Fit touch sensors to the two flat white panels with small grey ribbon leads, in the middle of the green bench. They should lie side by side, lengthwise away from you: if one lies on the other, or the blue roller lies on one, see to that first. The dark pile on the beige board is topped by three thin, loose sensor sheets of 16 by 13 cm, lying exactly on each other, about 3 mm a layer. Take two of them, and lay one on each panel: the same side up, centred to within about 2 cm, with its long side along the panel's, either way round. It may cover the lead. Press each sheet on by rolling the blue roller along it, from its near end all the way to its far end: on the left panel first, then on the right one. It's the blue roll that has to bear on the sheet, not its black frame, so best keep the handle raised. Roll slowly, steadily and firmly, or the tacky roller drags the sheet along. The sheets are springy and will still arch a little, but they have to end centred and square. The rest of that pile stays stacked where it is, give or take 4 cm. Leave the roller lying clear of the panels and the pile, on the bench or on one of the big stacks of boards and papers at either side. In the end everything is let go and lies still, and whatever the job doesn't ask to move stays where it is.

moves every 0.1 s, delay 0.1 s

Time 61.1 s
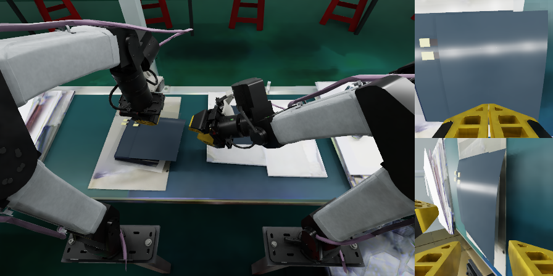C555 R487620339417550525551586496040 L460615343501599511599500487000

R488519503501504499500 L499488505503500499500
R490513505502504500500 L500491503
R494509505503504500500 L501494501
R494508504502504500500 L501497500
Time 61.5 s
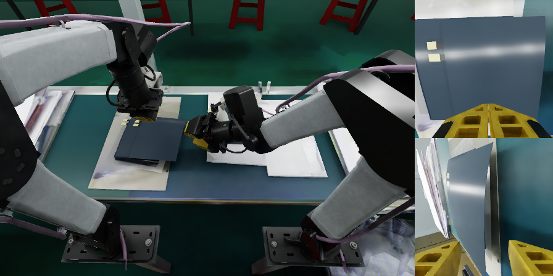C555 R484625339418551525552585494040 L459612344502599513599500486000

R494508504502503500500
R493511502501503500500
R493512503501503500500
R493510503502503500500
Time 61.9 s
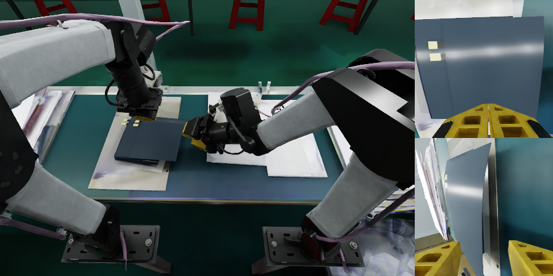C555 R483627339418551525551586494040 L459611344502599513599500486000

R495507503502503500500
R496504503502503500500
R498503503502503500500
R498504503501503500500
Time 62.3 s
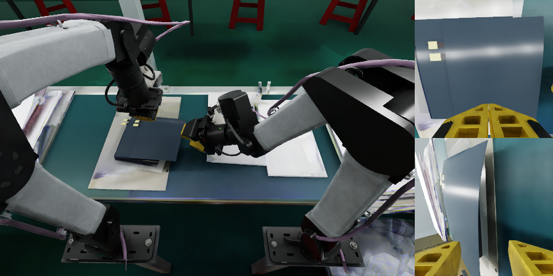C555 R482628339418551526551586494040 L459611344502599513599500486000

R498504502
R498505502
R499504501
R500503501
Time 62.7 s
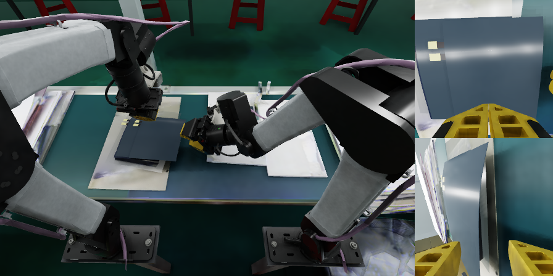C555 R481629340418551527551586494040 L460611344502599513599500486000

R501502500
R501502499
R501502498
R500502498
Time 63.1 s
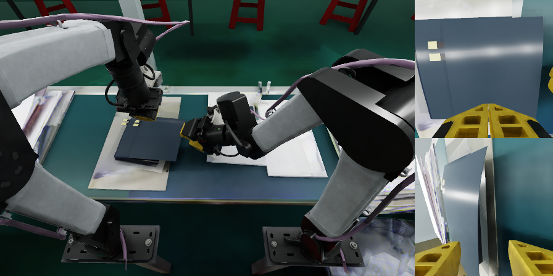C555 R481629340419550529551586494040 L460611344502599513599500486000

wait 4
R495501502
R491503504500499500500
R486503506
R483498511502499501500
R486492511503499502500
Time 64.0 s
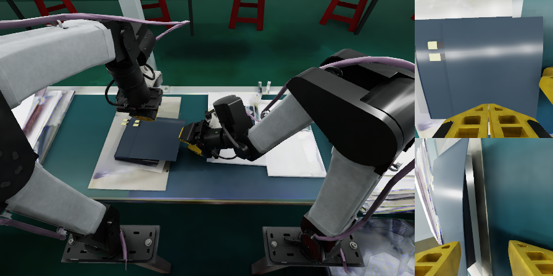C555 R480633339419553526553585492040 L460611344502599513599500486000

R487492510503500502500
R488493508
R486494507
R486493507
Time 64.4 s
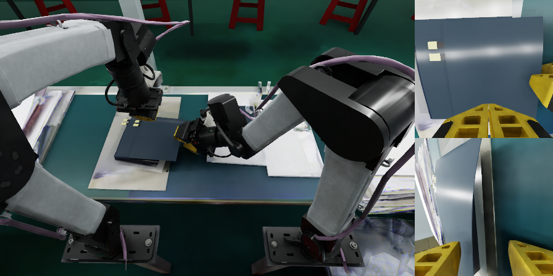C555 R476632340419552526552585493040 L460611344502599513599500486000

R487492508
R488492508
R489493508
R492493507
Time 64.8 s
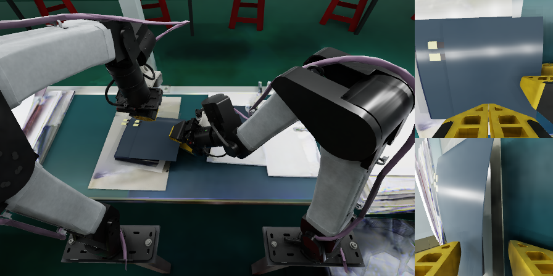C555 R473632340418552526552585494040 L460611344502599513599500486000

R495494507
R496493507
R496493507
R496493507
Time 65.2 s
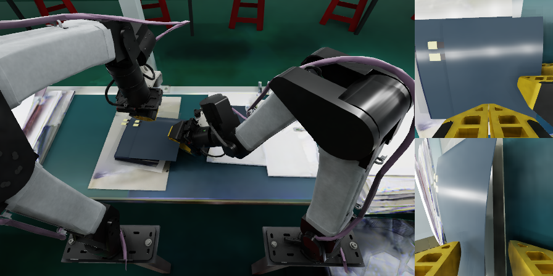C555 R472632340419552526552585493040 L460611344502599513599500486000

R496494506
R498497504
hold
hold
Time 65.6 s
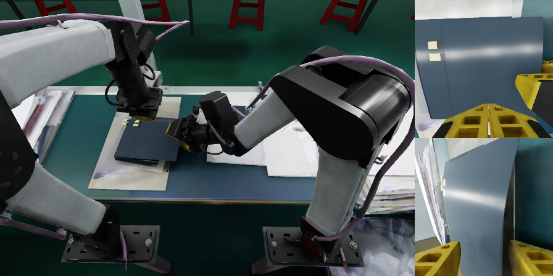C555 R471631342418551527551586495040 L460611344502599513599500486000

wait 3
R503497502500500500493 L491492501
R505493504500500500493 L482484502
R506492504500500500486 L474476503
R506490502500500500490 L471474502
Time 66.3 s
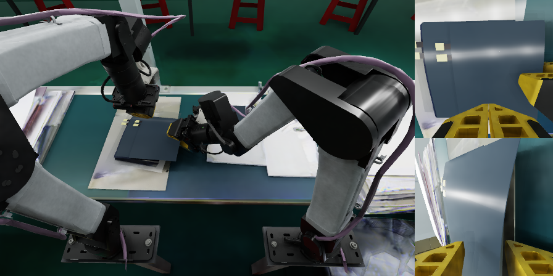C555 R471631343418551527551586494032 L457608345502599514599500488000

R506487500500499500486 L477474499500502499500
R505483499501499500491 L482474497500502498500
R503477499501498501489 L490478495501501495500
R502476499501498500493 L494479495503499493500
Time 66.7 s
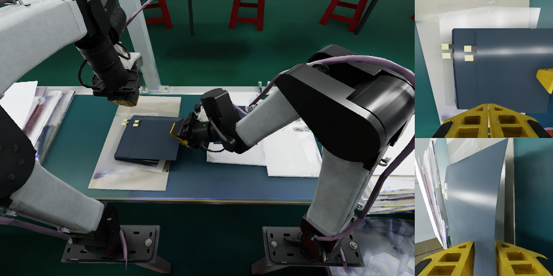C555 R472629343418551528551586494015 L449600347503599516599499489000

R500476499500499500493 L499481495504498491500
R501480496 L501479497505497490500
R498477495498499494492 L504478499506496489500
R497476495496500490494 L505479500507496489500
